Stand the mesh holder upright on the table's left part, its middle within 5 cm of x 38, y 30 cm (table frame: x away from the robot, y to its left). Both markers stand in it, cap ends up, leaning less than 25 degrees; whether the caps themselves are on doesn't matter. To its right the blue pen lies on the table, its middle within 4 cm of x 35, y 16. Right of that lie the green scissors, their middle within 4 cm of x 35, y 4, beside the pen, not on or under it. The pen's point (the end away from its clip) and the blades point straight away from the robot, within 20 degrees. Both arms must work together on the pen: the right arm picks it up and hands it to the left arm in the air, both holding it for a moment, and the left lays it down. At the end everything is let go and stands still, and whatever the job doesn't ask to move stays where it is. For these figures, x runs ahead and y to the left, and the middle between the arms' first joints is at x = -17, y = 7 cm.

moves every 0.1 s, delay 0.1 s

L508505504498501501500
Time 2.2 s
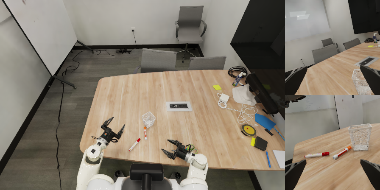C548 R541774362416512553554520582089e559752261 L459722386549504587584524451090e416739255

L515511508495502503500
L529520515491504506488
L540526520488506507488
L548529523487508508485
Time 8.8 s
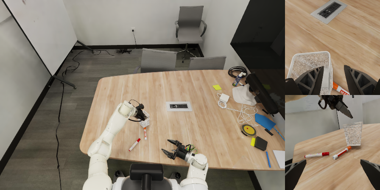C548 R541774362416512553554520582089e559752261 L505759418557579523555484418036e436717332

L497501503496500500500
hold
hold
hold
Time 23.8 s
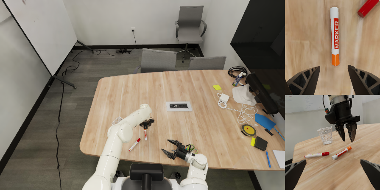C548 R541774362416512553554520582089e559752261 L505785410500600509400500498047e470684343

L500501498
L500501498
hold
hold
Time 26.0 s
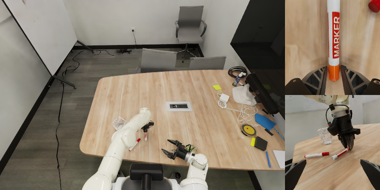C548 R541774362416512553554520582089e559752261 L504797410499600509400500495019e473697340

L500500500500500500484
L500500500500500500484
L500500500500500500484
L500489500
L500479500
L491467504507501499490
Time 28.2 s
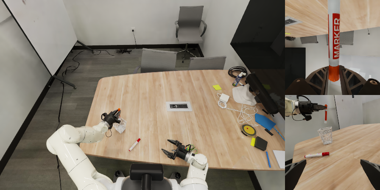C548 R541774362416512553554520582089e559752261 L453736420545517587411500546016e409660324

Le495504496
hold
hold
hold
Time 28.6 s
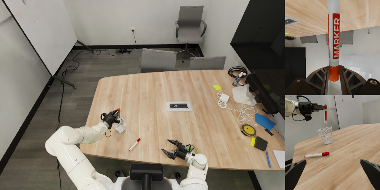C548 R541774362416512553554520582089e559752261 L453736420545517587411500546016e408662323

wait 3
L499510500
L499519500
L499537499
L500548499e497544508
L500549498499499500490e495546504
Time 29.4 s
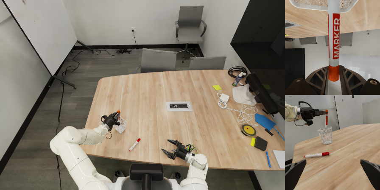C548 R541774362416512553554520582089e559752261 L452747420546517587411500546016e409669326

L496540500
L499528500
L501522500
L501513501e495519494
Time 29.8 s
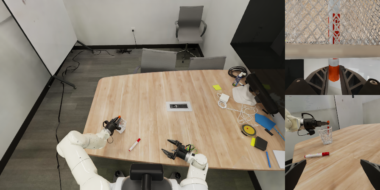C548 R541774362416512553554520582089e559752261 L451763420544517588410500544016e409683328

L502510500e492517491
L497503501501499499514
L500501500501500500512
L500499500500500500509
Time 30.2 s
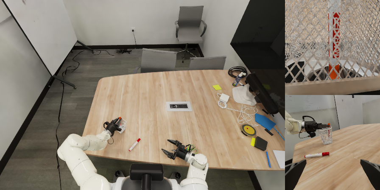C548 R541774362416512553554520582089e559752261 L451766420544517588411500545022e407688326

hold
hold
hold
hold
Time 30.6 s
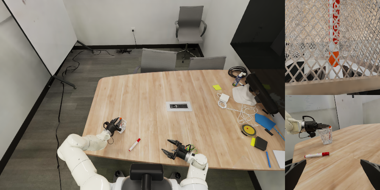C548 R541774362416512553554520582089e559752261 L451766420544517588411500545027e407688326

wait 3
L496495491
L492489483
L495488479492493497500
L501489477484486495500e476478472
L513491482480483492500e482482476
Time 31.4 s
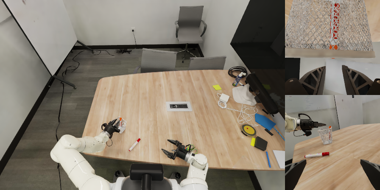C548 R541774362416512553554520582089e559752261 L449763413537525589407505537027e402682322

L516493490478480490500
L520494492477481491500
L519494492477481491500
L521494494478482491500
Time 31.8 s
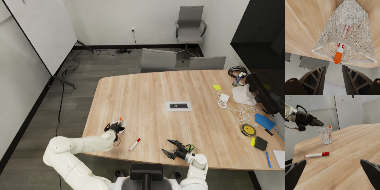C548 R541774362416512553554520582089e559752261 L452763407514554583403523501027e399675317

L520495495478482492500
L518496495477481492505
L517495497478480492505
L517496497480479492500e518503519
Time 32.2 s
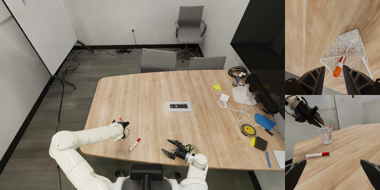C548 R541774362416512553554520582089e559752261 L458763403499580560411527463030e405671323

L517499495480479492500e519507520
L519502494480477491500
L519503495482475491500
L519506494484474492500
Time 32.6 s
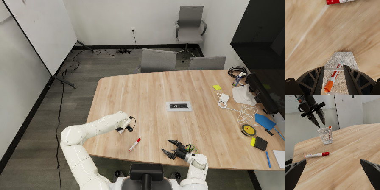C548 R541774362416512553554520582089e559752261 L465763399494595530433518428031e414673331

L519508492485472492500
L520511491488471493506
L520514491490470494506
L521516490493469495500
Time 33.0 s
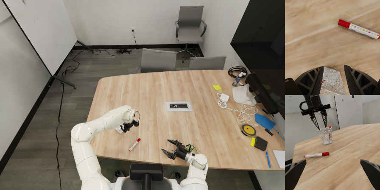C548 R541774362416512553554520582089e559752261 L473767395497600507472506404035e422678336

L521517490495468496500
L522519489497468497500e508530503
L521520490499468499500
L522521488499468499500
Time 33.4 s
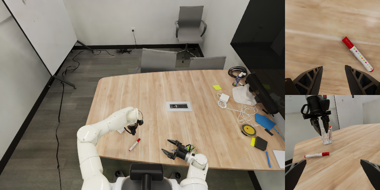C548 R541774362416512553554520582089e559752261 L481774390501600500518500402037e427686339

L514521492500461503500e536462514
L511526490500454505506e536473512
L510528487499450506506e534486511
L506526487498453507500e532489509
